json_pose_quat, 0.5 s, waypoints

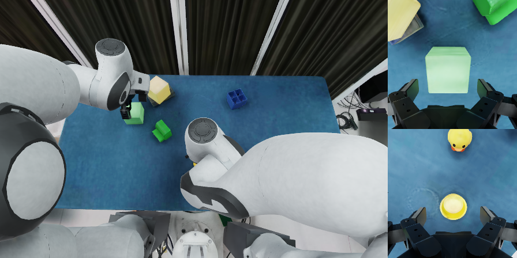R 290 31 51, 0 0 -100, -80 -60 0, 79. L 462 331 98, -2 15 -99, -99 -15 0, 85. Camera 121 26 826, 36 5 -93, 12 -99 -1
{"right": {"position": [0.290, 0.031, 0.051], "rotation": [0.000, 0.895, -0.445, -0.002], "gripper": 0.079}, "left": {"position": [0.462, 0.331, 0.098], "rotation": [0.050, -0.755, 0.652, 0.059], "gripper": 0.085}}

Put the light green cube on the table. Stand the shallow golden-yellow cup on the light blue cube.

{"right": {"position": [0.290, 0.035, 0.024], "rotation": [0.001, 0.895, -0.445, -0.003], "gripper": 0.080}, "left": {"position": [0.467, 0.333, 0.058], "rotation": [0.050, -0.754, 0.652, 0.060]}}
